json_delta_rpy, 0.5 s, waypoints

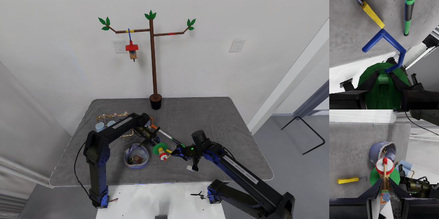R 173 -85 207, 16 79 -59, 2 59 81, 9. L 256 -4 148, -38 -67 -64, 40 -74 53, 16. Camera -125 -22 880, 68 -3 -73, -4 -100 1

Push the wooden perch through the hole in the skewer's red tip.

{"right": {"position": {"x": -2.5, "y": 6.1, "z": -2.9}, "rotation": {"roll": 0.2, "pitch": 0.3, "yaw": 0.1}, "grip": 0.00}, "left": {"position": {"x": -0.1, "y": 0.2, "z": -0.4}, "rotation": {"roll": 0.0, "pitch": -0.1, "yaw": 0.0}, "grip": 0.00}}
